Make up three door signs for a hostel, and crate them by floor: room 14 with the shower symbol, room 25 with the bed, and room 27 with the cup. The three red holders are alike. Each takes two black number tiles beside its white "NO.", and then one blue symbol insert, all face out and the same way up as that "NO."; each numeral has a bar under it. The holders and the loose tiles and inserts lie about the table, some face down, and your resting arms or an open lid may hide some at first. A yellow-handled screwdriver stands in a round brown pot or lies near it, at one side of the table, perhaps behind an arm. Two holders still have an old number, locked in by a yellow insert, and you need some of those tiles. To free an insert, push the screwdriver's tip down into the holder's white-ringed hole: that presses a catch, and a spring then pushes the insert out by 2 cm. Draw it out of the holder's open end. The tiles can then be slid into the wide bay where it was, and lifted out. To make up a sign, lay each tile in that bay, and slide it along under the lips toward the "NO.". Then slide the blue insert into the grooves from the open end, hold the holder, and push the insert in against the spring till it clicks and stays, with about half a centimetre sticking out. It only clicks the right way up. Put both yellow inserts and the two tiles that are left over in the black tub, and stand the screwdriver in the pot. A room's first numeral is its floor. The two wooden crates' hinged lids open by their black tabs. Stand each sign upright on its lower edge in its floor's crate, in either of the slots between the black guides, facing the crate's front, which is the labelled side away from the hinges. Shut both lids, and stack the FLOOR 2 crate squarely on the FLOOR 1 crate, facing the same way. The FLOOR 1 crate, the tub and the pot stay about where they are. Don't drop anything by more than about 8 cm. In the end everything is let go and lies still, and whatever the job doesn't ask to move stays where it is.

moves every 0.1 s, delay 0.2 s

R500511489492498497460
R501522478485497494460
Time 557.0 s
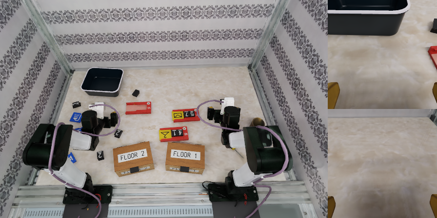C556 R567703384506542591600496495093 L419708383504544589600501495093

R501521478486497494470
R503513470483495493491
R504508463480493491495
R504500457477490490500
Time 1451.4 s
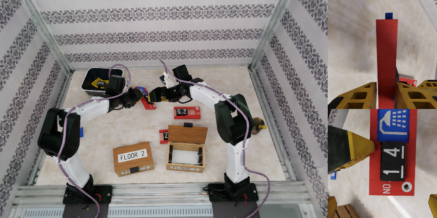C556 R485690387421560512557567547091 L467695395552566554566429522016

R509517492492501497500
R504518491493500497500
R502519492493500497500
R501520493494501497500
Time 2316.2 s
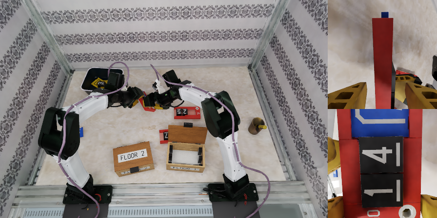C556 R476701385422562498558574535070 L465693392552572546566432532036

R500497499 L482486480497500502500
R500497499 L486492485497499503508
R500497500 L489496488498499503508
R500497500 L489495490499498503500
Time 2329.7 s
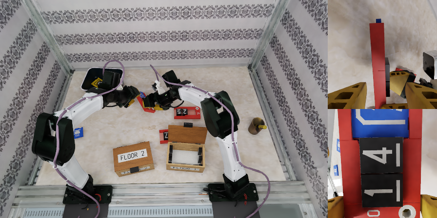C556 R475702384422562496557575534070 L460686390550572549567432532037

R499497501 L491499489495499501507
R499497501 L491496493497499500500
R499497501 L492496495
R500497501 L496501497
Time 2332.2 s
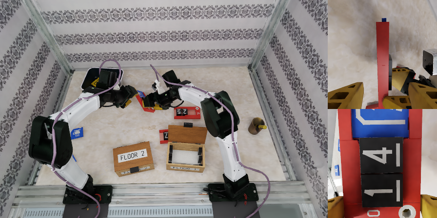C556 R475701384421561496556575534070 L461688390550572548566433533043

L507512505
L505509503
L505509501
L505509501
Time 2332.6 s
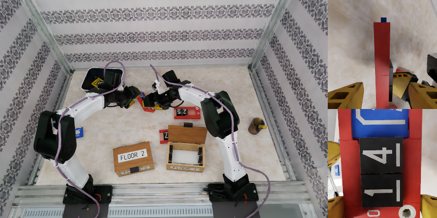C556 R475701384421561496556575534070 L463691391550572548565432534043

L505511500498501500500
L505513500
L504512499
L503508500
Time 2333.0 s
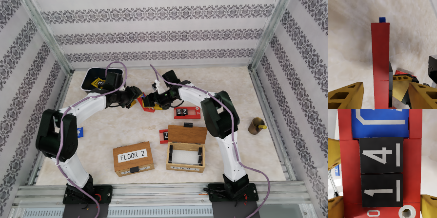C556 R475701384421561496556575535070 L464694392551572547565432534043

L501504500
L500503500
L500503499
L500504499
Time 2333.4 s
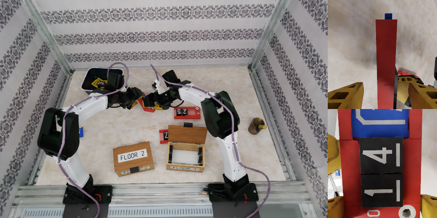C556 R475701384421561496556575534070 L465695392551572546565432534043

L500504499
L500504499
L500503499
L500503499
L500502499
hold
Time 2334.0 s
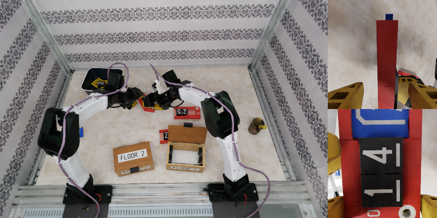C556 R475701384421561496556575534070 L465695392551572546565432534043

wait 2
L500501499499500501465
L500501499499500501465
L500501499499500501482
L499501499499500501493
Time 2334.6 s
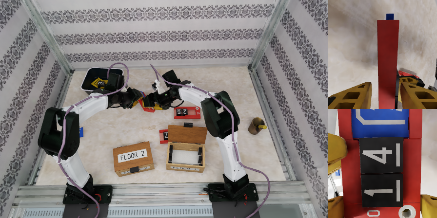C556 R475701384421561496556575534070 L465695392551572546565432534021

L499501499499500501493
L499501499499500501493
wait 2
R500500500500500500522
R500500501500501500522
R500500500500501500515
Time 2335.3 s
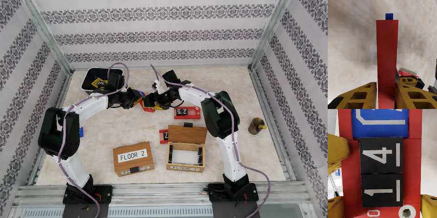C556 R475701384421561496556575535073 L465696392551573546565432534016

R501504499 L501492504504500499490
R502507498498501498500 L501488507506500498490
R502509497497501498500 L501488507506500498490
R511505495496500497500 L501488507506500498490
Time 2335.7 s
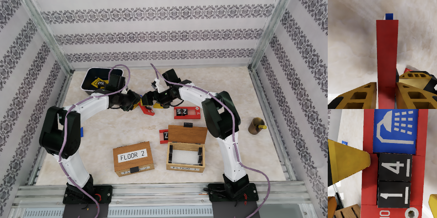C556 R474699384420560498555575537091 L465699390550576542567436538016

R520501494495499497500 L501489506505500498490
R529492495495499497500 L501490505504500499490
R533486495496500497500 L500492503503500499490
R533483497497500497500 L500493502
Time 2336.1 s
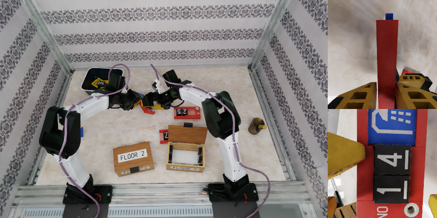C556 R477699383421561496556575536091 L465698392551574544566434536016

R525486495497500498500 L500493501
R520491494497500498500 L499494501
R516494495497501497500 L499495500
R514496495497502497500 L499497500
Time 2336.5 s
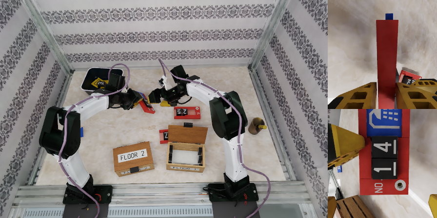C556 R484694384421561498557574535091 L465697392551573545566433535016

R509500495497501498500
R504505495497501498500
R501509495497500498500
R498510496497500498500
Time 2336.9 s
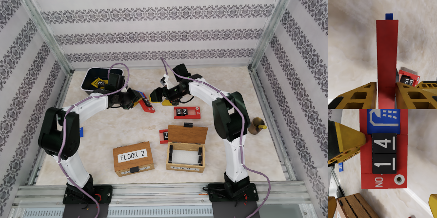C556 R486692384421561498557574535091 L465696392551573545566433534016

R497509498497500498500
R496509498
R496509498
R497509499
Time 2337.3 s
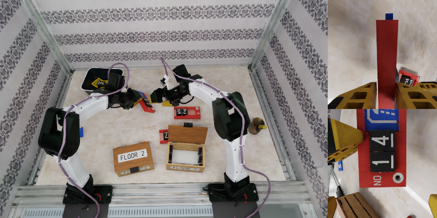C556 R486693383421562497557574535091 L465696392551573545566433534016

R498509500498501498500
R499509501498501498500
R499509501
R500508501
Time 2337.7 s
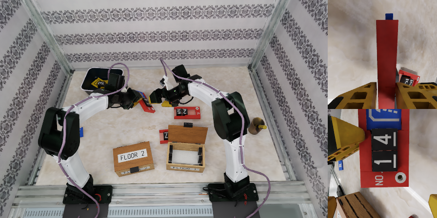C556 R485693382421562497557574535091 L465696392551573545566433534016

R500508502
R500508502
R500508502
R500506502
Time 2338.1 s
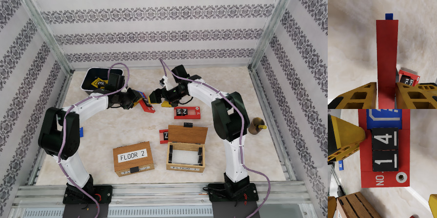C556 R485693382422562497557574534091 L465696392551573545566433534016

R500503501
hold
R500498501
R500498501
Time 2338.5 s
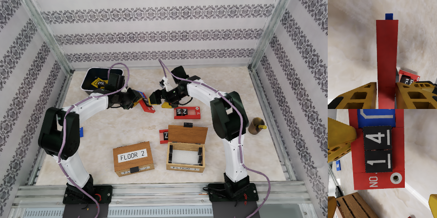C556 R485695382423563496559574533091 L465696392551573545566433534016

R500498501
R500498501
R500498501
R500498501
R500498501
R500498501
R500498501
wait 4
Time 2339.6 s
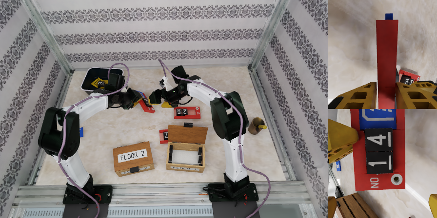C556 R485695383422563497559574533091 L465696392551573545566433534016

R493503501500500502500
R485505503500500503500
R480509503500499503500
R479511501499499503500
R482510499499499503500
R485506500
R489503501
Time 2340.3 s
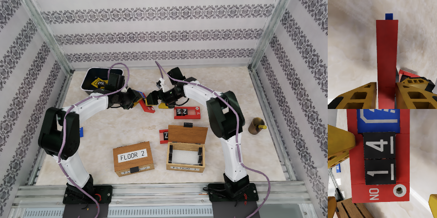C556 R480698383422562496557575534091 L465696392551573545566433534016

R491504500
R491506499
R491507498499499501500
R490509497
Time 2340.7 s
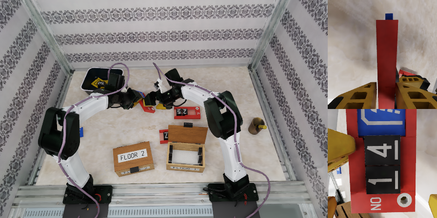C556 R478699383421561496556575534091 L465696392551573545566433534016

R492509497
R494505499
R495502500
R496501500
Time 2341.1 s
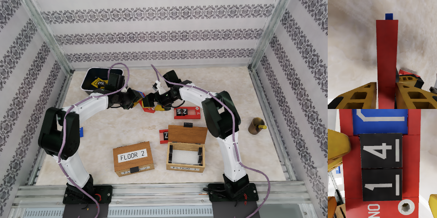C556 R476701382421561495556575534091 L465696392551573545566433534016

R497501500
R497502500
R497502499
R498502499
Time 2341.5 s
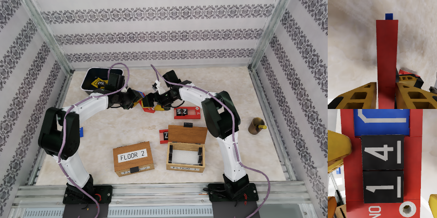C556 R475701383421561495556576534091 L465696392551573545566433534016

R499502499
hold
hold
hold
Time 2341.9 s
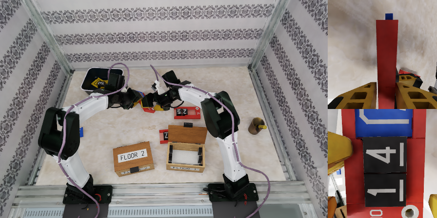C556 R475701383420560495556576534091 L465696392551573545566433534016

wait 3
R501501499499500500469
R501501499499500500469
R501501499499500500484
R500499498499499500491
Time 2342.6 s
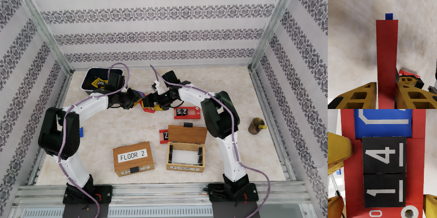C556 R475701383421561495556576534073 L465696392551573545566433534016

R500499498499499500490
R500499498499499500490
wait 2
L501501500500500500522
L500501500500500500522
L500501500500500500517
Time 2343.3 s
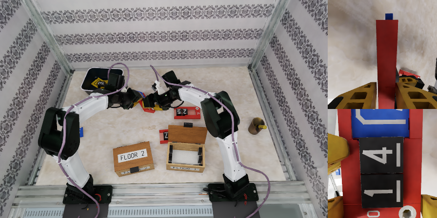C556 R475702383421561495556576534070 L465696392551573545566433534020

R499493501 L499502500
R498490503503500502490 L500503499
R497490504504500503490 L500503499
R498490504504500503490 L493500493498500501500
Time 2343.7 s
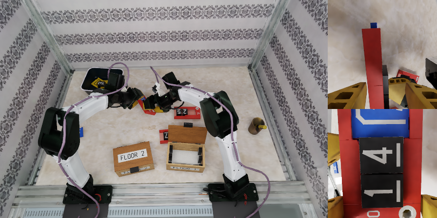C556 R476704381422562493558576531070 L466695392551573545565432534037

R498490504504500502490 L486497486496500502500
R498490504504500502490 L480488479495500502500
R498491504504500502490 L476484475495499503500
R498491504503500502490 L475485474494499503500
R498491503503500502490 L482496476493499503500
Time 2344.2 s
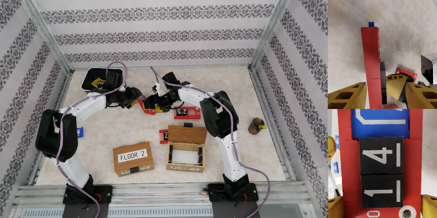C556 R475704382422562493557576531070 L462689390551572547565432533037

R499492502 L485501481493499503507
R499493502 L488503486494498503507
R500494501 L488500489495497503500
R500494500 L490500491496497503500
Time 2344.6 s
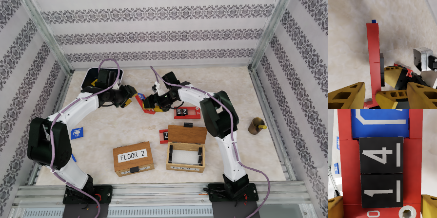C556 R475703382421561494557576532070 L459685387550572547565432534041

R500494500 L494503494496498503500
R500495500 L496507496497498502500
R500496500 L498509498497499502500
L500511499497499502500
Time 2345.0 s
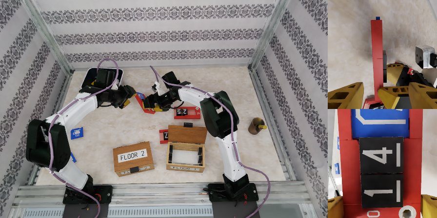C556 R475702382421561494556576533070 L458684386550573547565433535043

L502513500497499502500
L501513501497499502500
L500513501497498502500
L500513501497498502500
L500514501497498502500
